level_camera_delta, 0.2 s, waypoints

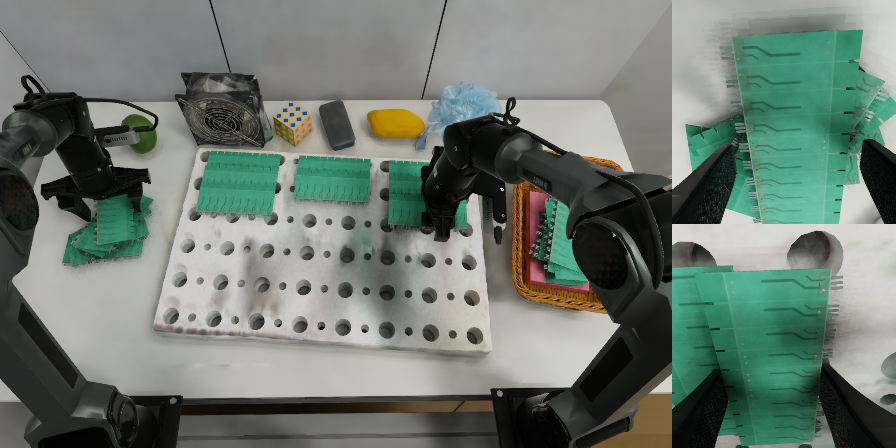R 167 673 365, -7 99 9, -7 8 -99, 60. L -405 685 375, -10 99 -13, 95 13 28, 80. Camera 730, 0 89 45, 100 0 0

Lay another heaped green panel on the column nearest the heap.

R502500505501500501495 L500503500501499501499
